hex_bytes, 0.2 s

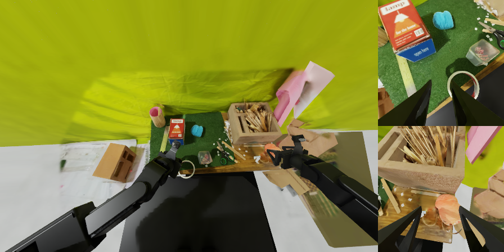R 404 538 181, -14 71 69, 98 1 19, 76. L -60 546 146, 29 81 51, 86 0 -50, 37. Base. Camera 605, 0 87 50, 100 0 0

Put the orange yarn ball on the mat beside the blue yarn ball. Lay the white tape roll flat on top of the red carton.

7D38658167EA7FF7FA3B97C383781C7FF7FD8039DB800800800
